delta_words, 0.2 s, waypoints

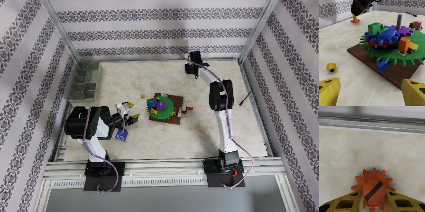R 201 909 819, -7 73 68, 100 0 10, 20. L -144 871 474, 82 18 55, 55 3 -83, 65. Camera 957, -1 87 50, 100 1 0

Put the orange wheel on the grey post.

R left 6 up 36 near 7 tipaway 1 close 12
